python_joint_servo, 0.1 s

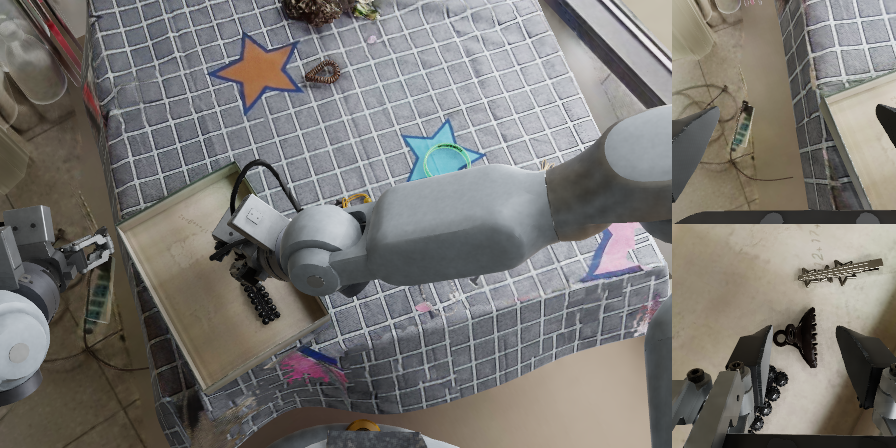R joints 19 82 -87 96 105 -26 30, 386 192 32, 23 44 -87, 88 -47 0, 43. L joints 8 10 57 -132 -103 7 -43, 378 415 133, 63 14 -77, 23 -97 0, 98. Camera 107 43 966, 34 1 -94, 3 -100 0
right.servo_j([0.333, 1.433, -1.520, 1.668, 1.837, -0.458, 0.531])
right.gripper.move(0.043)
left.servo_j([0.147, 0.174, 0.997, -2.300, -1.804, 0.123, -0.745])
left.gripper.move(0.098)

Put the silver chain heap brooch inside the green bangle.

right.servo_j([0.444, 1.349, -1.508, 1.735, 1.822, -0.540, 0.422])
right.gripper.move(0.028)
